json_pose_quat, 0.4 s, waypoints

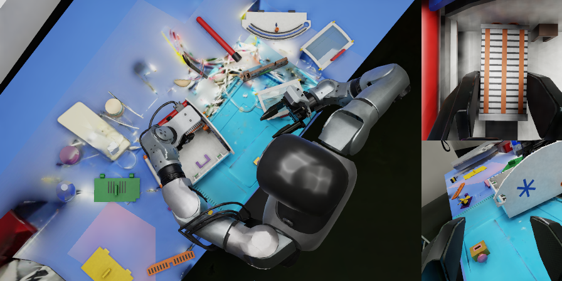R 132 -128 99, 44 89 -10, 80 -45 -39, 56. L 317 -14 33, -15 -49 -86, -95 30 -1, 38. Camera 130 154 1206, 10 -15 -98, -84 -55 0
{"right": {"position": [0.132, -0.128, 0.099], "rotation": [0.460, -0.697, -0.256, -0.487], "gripper": 0.056}, "left": {"position": [0.317, -0.014, 0.033], "rotation": [0.214, 0.568, -0.778, 0.161], "gripper": 0.038}}

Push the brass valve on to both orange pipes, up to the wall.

{"right": {"position": [0.097, -0.101, 0.041], "rotation": [0.367, -0.683, -0.479, -0.411], "gripper": 0.050}, "left": {"rotation": [0.214, 0.568, -0.779, 0.161], "gripper": 0.000}}
